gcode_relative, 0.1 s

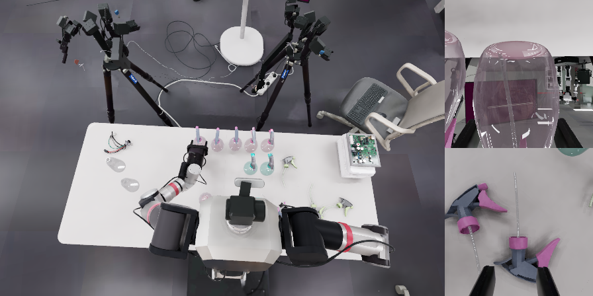R 75 -281 82, 40 32 -86, 67 -74 4, 39. L 459 210 107, 91 -4 -42, 4 100 0, 70. Camera -6 52 1386, 32 2 -95, 5 -100 0

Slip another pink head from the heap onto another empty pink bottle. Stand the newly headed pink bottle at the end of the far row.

T1 G91 G1 X0.0 Y0.0 Z0.0 A0.0 B0.0 C0.0 S38.2
T2 G91 G1 X-0.3 Y-0.1 Z-5.5 A0.0 B0.0 C0.0 S29.9
